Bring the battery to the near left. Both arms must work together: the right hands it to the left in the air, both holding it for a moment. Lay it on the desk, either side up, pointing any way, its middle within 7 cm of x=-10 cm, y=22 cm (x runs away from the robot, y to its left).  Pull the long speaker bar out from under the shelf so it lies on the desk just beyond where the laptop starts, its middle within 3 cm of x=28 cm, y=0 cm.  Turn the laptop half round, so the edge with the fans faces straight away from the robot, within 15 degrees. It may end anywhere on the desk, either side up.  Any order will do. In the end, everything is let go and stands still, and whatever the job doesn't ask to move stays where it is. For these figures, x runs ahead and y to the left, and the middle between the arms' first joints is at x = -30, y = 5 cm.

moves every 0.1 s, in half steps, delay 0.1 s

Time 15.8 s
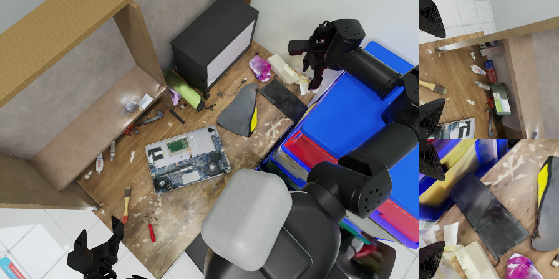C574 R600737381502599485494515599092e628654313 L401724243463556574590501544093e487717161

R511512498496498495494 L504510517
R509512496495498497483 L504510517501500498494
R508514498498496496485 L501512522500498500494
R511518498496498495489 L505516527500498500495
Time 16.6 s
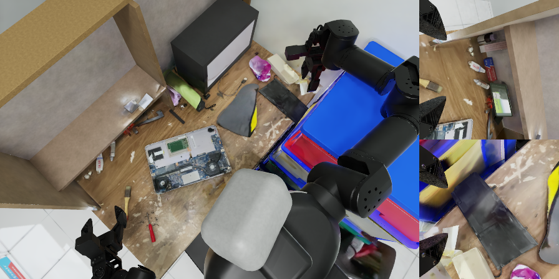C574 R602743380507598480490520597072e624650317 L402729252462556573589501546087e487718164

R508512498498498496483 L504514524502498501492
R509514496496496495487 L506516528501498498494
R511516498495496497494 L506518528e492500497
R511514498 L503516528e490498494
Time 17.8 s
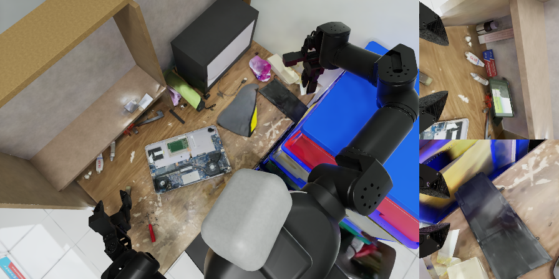C574 R606751379514596475485527595039e617646323 L404739266460556573588501548072e486719166

R512514496496498495500 L505516527500498500500
R509514496495498497500 L505516527
R510514499498496496500 L505514529e483498497
R511514498498496496482 L505516527500500500492e478498491
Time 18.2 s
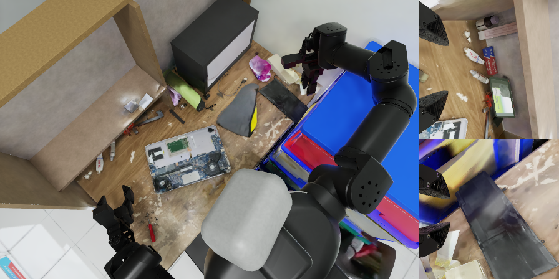C574 R607754378516595473484530594038e614646326 L405742271459556572587501549072e486720169

R511514498496498495482 L501516522499500502492
R510514499496498495487 L505516527500500500494
R511514498496496495495 L505516527
R510512499 L506516528503498499500e485500502
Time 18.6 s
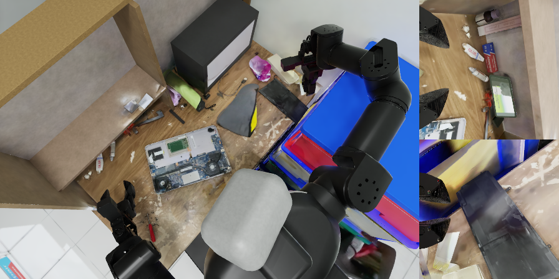C574 R609757378519594471483533593022e611646328 L405746275458556572587501549065e483720169

R508512498498498496500 L505516527e481498497
R507512500498496496500 L502520523
R507514500497496498500 L503516525
R507514500497498498487 L505514527500500500493
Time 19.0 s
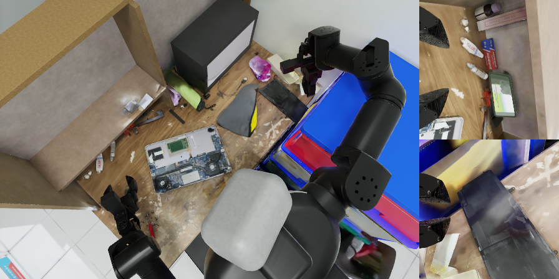C574 R610759377521593469481535592021e608647329 L406749280458555572586501550064e481720170

R507514500498498496487 L505514529500498500493
R506512499498498496491 L505514529500498500495e478500505
R507512500498498496500 L507512530e473498502
R506514502 L501514524
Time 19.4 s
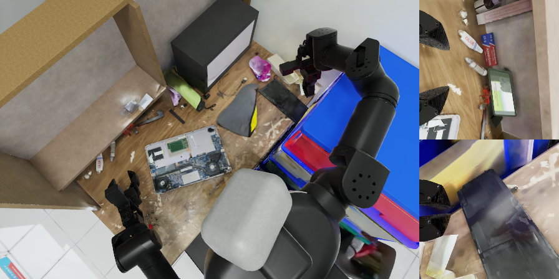C574 R611762377524592468481537591009e605649331 L407752286457555571586500552058e480720173

R504514500498496496500 L506514528
R506514499 L506514528500498500500
R504510500 L504510524e481498504
R506510499498498499500 L507508526501500498494e475498503
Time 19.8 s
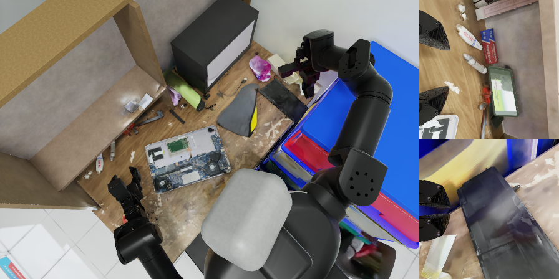C574 R612765377526591467480538590008e602651332 L408755291456555571585500552058e478721175

R502510501 L502508523499500502494
R502512501499498497500 L508508529
R504512500 L509508531
R503512499498498499500 L507508530500498500500e481498514
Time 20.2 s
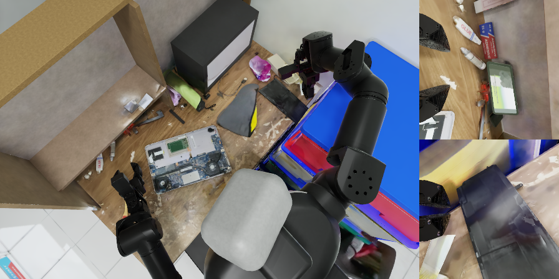C574 R613767377527590467479539589008e600653332 L409756296456555571585501552053e475721177

R503510499 L507508530e476498511
R503510499497500498500 L506508528
R502508501498500499492 L508506529
R502508501501498498492 L507504530503498499500
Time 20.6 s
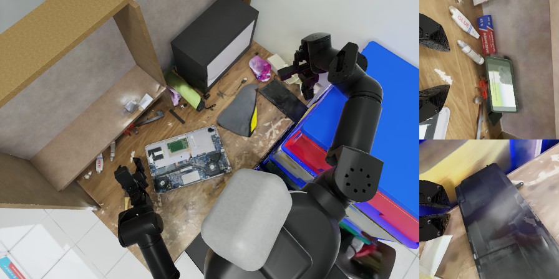C574 R613769376527590465478541589006e598655333 L410758301455555570585501553053e472721181

R502506501 L509504531
R500506500 L510506530e477496514
R502506501 L509502531e470494514
R499506502 L503502528
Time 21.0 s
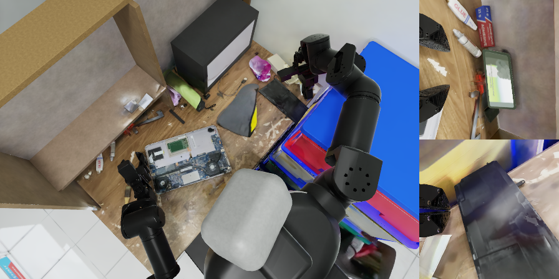C574 R614770376528590466478541589000e598656333 L412759307455555570584499555053e471721185

R499506502 L509504527500498500500
R499504502 L509504527500498500492
R499504502 L511504531500500500492e479494518
R499504502 L509502531500498500494e473494516
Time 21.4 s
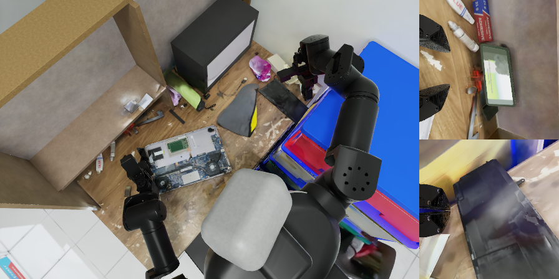C574 R614771376528590466478541589000e597657333 L413760312454555570583500555049e469720189

R497504501 L505502529
R499504502 L508502529
L507502526
R499502502 L506502525e483494515
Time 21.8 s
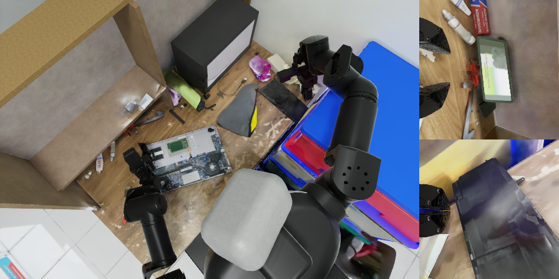C574 R614772376528590466478541589000e597658333 L414761318453555569583500556045e466719193

L505502518e477492507
L502502515
R499502502 L503504514501498503500
L504500517
